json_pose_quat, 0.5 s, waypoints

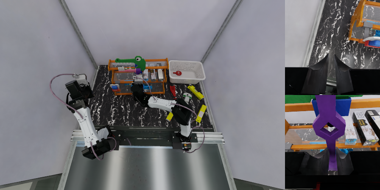R 384 73 235, 99 5 -11, 5 -100 0, 16. L 247 402 300, 81 19 -56, 23 -97 0, 15. Camera -152 17 975, 49 2 -87, 3 -100 -1
{"right": {"position": [0.384, 0.073, 0.235], "rotation": [0.017, -0.743, -0.017, -0.669], "gripper": 0.016}, "left": {"position": [0.247, 0.402, 0.300], "rotation": [0.052, -0.878, -0.101, -0.465], "gripper": 0.015}}

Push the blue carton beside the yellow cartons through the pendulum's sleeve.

{"right": {"position": [0.391, 0.073, 0.235], "rotation": [0.018, -0.743, -0.015, -0.668], "gripper": 0.000}, "left": {"position": [0.247, 0.402, 0.297], "rotation": [0.051, -0.881, -0.101, -0.459], "gripper": 0.014}}
